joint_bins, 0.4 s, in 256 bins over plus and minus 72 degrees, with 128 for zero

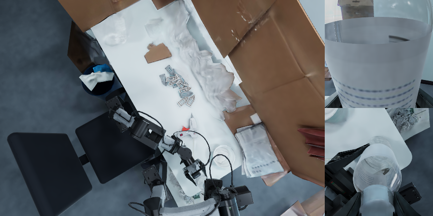R joints -18 87 91 -94 1 16, 231 -309 213, -1 -2 -100, -55 -83 2, 33. L joints -59 133 65 65 28 1, 223 -300 93, 4 -100 -5, -100 -4 1, 65. Camera 164 -9 1060, 8 13 -99, 87 -49 0

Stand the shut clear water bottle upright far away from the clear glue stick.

129 128 127 129 129 116 60 128 128 128 128 128 128 147
